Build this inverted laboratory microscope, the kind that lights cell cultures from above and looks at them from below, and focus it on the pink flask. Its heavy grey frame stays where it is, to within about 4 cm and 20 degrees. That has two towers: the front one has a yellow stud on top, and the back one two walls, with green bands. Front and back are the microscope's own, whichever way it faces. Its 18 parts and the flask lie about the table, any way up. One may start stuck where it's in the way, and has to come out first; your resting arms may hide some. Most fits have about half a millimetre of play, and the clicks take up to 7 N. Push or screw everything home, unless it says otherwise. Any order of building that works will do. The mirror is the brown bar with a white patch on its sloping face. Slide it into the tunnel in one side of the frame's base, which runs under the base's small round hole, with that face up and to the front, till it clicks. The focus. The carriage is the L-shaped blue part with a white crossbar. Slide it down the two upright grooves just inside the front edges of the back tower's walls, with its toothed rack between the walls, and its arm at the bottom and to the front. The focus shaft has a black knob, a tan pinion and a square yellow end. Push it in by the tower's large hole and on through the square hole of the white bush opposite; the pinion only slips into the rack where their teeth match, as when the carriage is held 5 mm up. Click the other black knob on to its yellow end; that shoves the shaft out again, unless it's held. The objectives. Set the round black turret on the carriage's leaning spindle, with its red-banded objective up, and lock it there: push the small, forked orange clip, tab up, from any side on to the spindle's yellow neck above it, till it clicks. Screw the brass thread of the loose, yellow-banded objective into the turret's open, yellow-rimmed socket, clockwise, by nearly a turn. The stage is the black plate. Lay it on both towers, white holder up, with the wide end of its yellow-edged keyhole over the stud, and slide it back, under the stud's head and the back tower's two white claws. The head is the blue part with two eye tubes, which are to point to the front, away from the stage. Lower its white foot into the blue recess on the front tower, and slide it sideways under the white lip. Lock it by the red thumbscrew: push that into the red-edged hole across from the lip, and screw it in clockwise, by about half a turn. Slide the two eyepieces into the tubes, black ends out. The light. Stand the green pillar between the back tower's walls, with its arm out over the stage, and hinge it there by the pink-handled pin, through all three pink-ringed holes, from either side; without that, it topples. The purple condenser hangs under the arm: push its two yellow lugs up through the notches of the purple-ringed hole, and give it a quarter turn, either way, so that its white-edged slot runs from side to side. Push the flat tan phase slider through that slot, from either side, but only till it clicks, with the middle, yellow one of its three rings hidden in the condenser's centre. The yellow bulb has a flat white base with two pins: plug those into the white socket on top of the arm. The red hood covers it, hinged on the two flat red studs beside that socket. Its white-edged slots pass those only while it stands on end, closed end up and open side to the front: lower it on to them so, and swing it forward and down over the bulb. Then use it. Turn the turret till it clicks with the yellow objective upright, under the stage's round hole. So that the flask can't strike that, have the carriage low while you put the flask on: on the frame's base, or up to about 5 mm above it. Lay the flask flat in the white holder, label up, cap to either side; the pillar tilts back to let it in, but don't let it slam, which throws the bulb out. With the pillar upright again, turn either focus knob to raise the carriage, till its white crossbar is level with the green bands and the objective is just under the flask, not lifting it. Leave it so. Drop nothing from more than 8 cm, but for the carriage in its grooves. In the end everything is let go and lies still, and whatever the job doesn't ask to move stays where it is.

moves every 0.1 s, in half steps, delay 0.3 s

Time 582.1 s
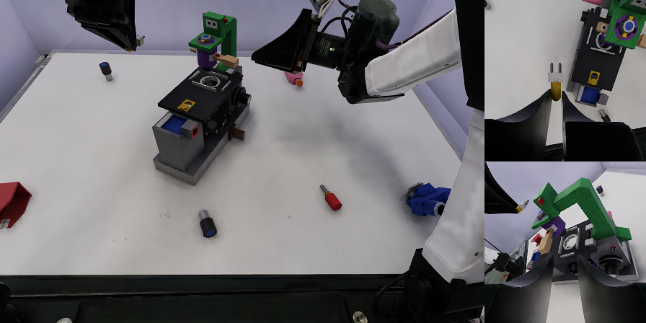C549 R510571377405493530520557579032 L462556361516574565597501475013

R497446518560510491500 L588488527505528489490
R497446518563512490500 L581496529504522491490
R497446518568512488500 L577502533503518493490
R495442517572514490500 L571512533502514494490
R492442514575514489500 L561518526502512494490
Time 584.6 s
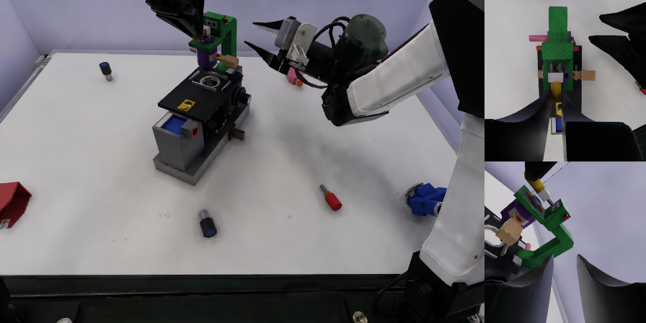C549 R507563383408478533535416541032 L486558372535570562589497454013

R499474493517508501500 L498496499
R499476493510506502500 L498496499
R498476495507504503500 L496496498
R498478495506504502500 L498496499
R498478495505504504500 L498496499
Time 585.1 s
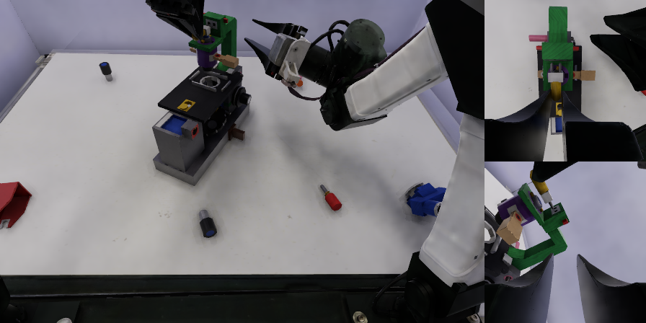C549 R507561382409476534533409526032 L486558372535570562589496455013

R498478495505502504500 L498496499
R500480496 L498496499
R501488498 L498496499
R501496498 L499496497
R500500500 L498496499
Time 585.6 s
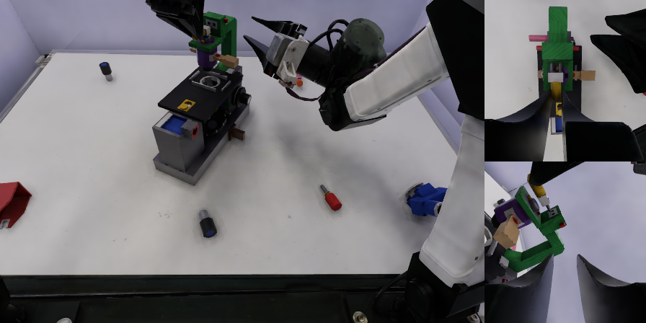C549 R506559382410474534535409523032 L486558372535570562589496455013

hold
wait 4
L501498498
L503498497
L503498497
L503500497
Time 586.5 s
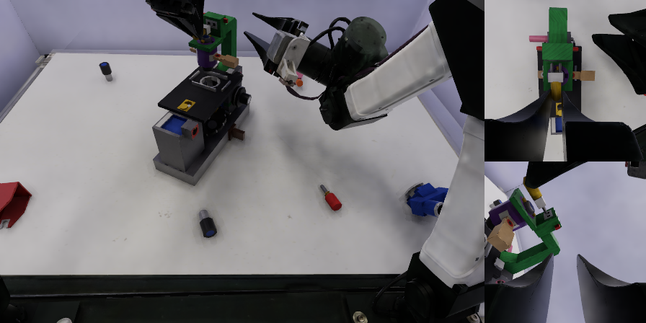C549 R506558382410473534535409522032 L486557372535570562589496455013

L503504497
L503504497
L504508495
L502510494
L502514494
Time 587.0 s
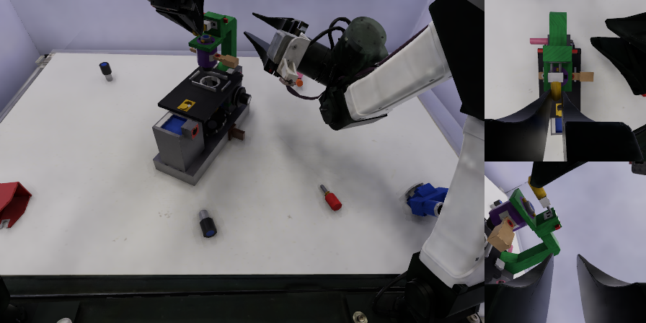C549 R506558382410473534535409523032 L486555373535569563589496454013

L502514494
L502514494
L502512496
L501512498
L500510500
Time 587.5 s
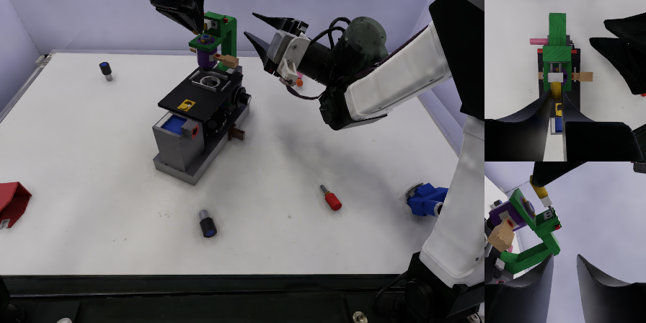C549 R506558382410473534535409523032 L486555372536569563589496454013

L499510502
L499510502
L501508503
L501508503
L501508503
L499508502
L501508503
L501508503
L501508503
L499506502
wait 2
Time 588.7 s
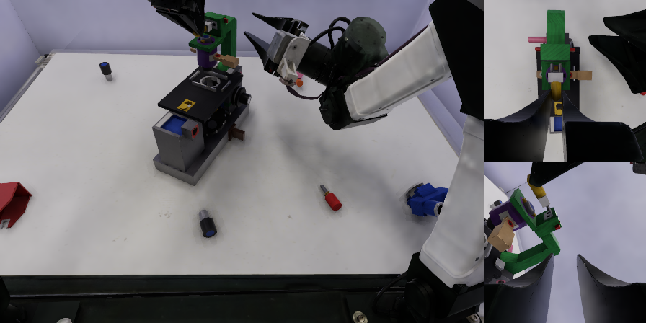C549 R506558382410473534535409523032 L486556372535570562589496454013

hold
L499500502
L500500504
L501500507
L503500508
L504498511
L504494511
L502486510
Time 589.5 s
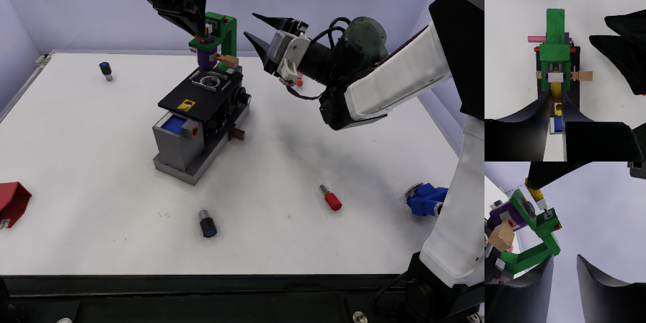C549 R506558381410474534535409523032 L486557372535570562589496454013

L503484508
L503486508
L503486508505502498490
L503486508505502498490
L504486506
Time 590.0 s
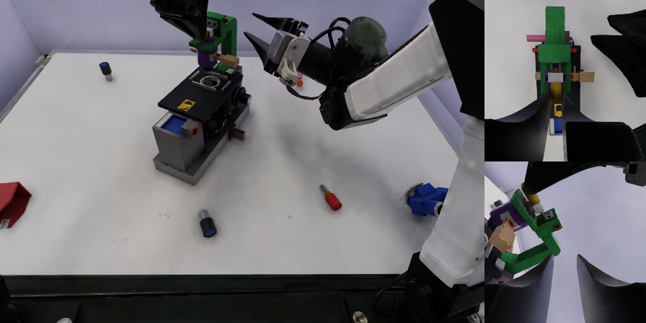C549 R506558381410474534535409523032 L487559373534572561589496454013

L505486504
L503490503
L501492503
L501496503
L501496503
L501496503
